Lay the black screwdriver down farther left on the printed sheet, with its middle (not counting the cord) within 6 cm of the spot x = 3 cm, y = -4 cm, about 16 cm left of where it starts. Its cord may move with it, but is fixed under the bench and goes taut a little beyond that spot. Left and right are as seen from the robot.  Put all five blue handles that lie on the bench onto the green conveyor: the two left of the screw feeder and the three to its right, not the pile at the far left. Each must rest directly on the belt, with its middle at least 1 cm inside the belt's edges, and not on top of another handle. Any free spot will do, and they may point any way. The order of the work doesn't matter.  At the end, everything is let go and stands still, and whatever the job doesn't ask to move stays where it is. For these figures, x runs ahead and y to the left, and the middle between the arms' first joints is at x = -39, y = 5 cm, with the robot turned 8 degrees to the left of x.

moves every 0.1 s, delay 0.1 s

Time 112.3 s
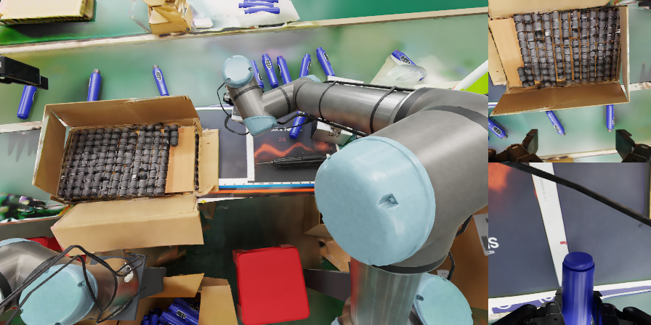C567 R500678389504593538401500513035 L394589333500589545400498502087

R435506590500462500490
R444519574500469499490
R454529560500475499490
R468533541500483500490
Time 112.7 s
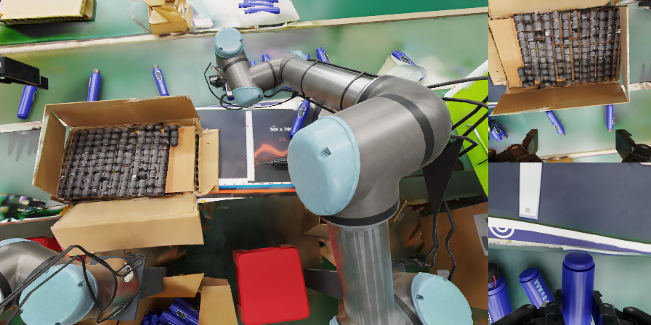C567 R485678411493593537402500482035 L394589333500589545400498502087

R479535526500489500490
R488530515500494500490
R494526508500496500490
R497518504500498500514
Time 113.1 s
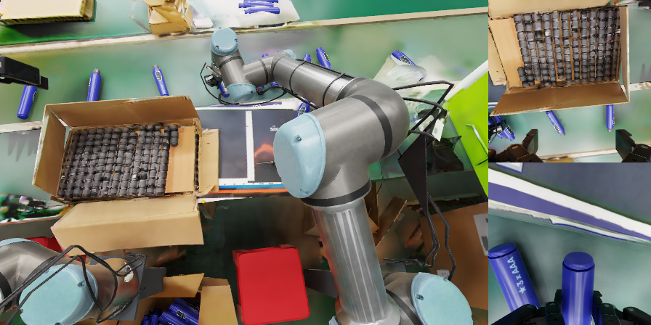C567 R479686419489593536404500470035 L394589333500589545400498502087

R499512502500499500512
R499507501500500500512
R500504500500500500512
R500503500500500500509
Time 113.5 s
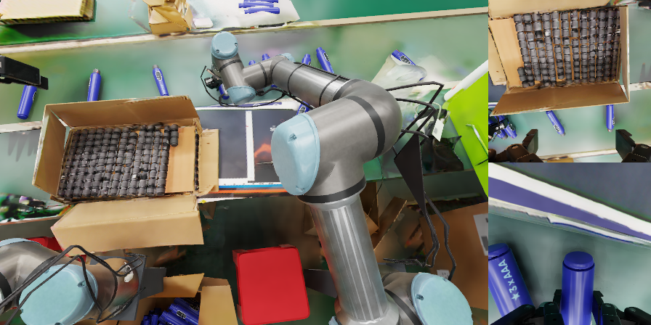C567 R479689419488593536405500469042 L394589333500589545400498502087

hold
hold
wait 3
R505490489500502500500
R509480478500504500500
